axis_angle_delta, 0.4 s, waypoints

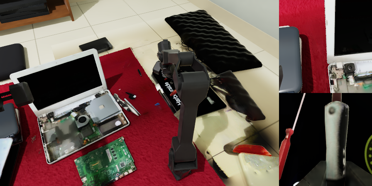R 374 -448 60, 20 -50 -84, -89 -46 6, 12. L 354 219 284, 76 -2 -65, -4 -100 -1, 86. Camera -127 -5 707, 58 -28 -77, -44 -90 0

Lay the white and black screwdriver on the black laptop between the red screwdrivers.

right position: 0.0 0.0 -1.2; rotation: 0.84 0.44 -0.32 0.2; gripper: 0.7
left position: 0.0 0.0 0.0; gripper: 8.6
